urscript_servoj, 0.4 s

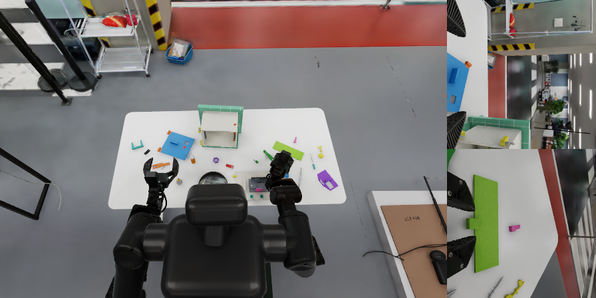R joints 4 -17 7 -105 -36 25 -44, 518 -344 32, 77 -40 -50, -47 -89 0, 36. L joints 33 15 4 -134 15 15 8, 443 266 181, 99 1 -15, 1 -100 0, 94. Camera -122 -30 1256, 49 1 -87, 1 -100 -1
servoj([0.0640, -0.2955, 0.1279, -1.8252, -0.6315, 0.4449, -0.7713]) # right
rq_move(158) # right
servoj([0.5708, 0.2566, 0.0689, -2.3411, 0.2552, 0.2533, 0.1377]) # left
rq_move(0) # left

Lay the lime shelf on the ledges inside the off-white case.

servoj([0.0326, -0.3132, 0.1532, -1.7478, -0.6445, 0.3936, -0.7550]) # right
rq_move(161) # right
